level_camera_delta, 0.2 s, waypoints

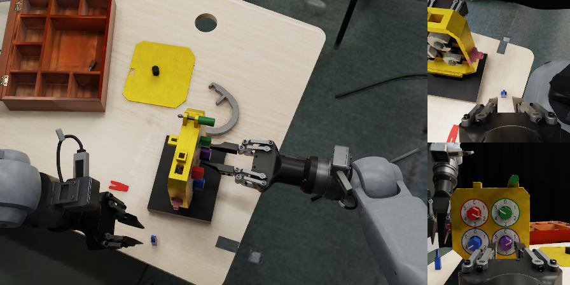R -8 935 367, -98 -1 20, 20 0 98, 31. L -129 951 227, 50 87 -1, -2 0 -100, 27. Camera 1015, 0 92 39, 100 0 0

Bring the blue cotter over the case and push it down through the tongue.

R500500500500500500501 L502505500500500500501
